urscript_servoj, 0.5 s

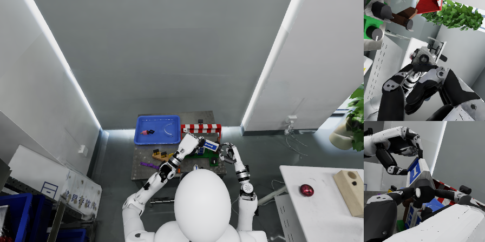R joints -10 -3 -12 -123 0 20 20, 461 -166 219, 43 88 20, 85 -47 24, 28, tips -5 110 212, -5 156 204, -15 117 145, -33 120 143, -51 125 142. L joints -43 17 -37 -112 -46 11 -10, 482 -64 247, 11 -93 -36, 37 -30 88, 35, tips 86 97 177, 88 162 182, 74 120 126, 90 121 117, 107 125 111. Camera -59 52 1117, 62 -1 -78, -1 -100 0
servoj([-0.1675, -0.0469, -0.2021, -2.1488, -0.0048, 0.3547, 0.3568]) # right
rq_move(188) # right
set_thumb([-0.005, 0.110, 0.212]) # right
set_index([-0.005, 0.156, 0.204]) # right
set_middle([-0.015, 0.117, 0.145]) # right
set_ring([-0.033, 0.120, 0.143]) # right
set_little([-0.051, 0.125, 0.142]) # right
servoj([-0.7506, 0.2949, -0.6488, -1.9501, -0.7961, 0.1923, -0.1716]) # left
rq_move(169) # left
set_thumb([0.086, 0.097, 0.177]) # left
set_index([0.088, 0.162, 0.182]) # left
set_middle([0.074, 0.120, 0.126]) # left
set_ring([0.090, 0.121, 0.117]) # left
set_little([0.107, 0.125, 0.111]) # left

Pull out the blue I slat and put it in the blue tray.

servoj([-0.1677, -0.0464, -0.2020, -2.1487, -0.0042, 0.3538, 0.3563]) # right
rq_move(255) # right
servoj([-0.7512, 0.3332, -0.6139, -1.9386, -0.7648, 0.1610, -0.1600]) # left
rq_move(255) # left
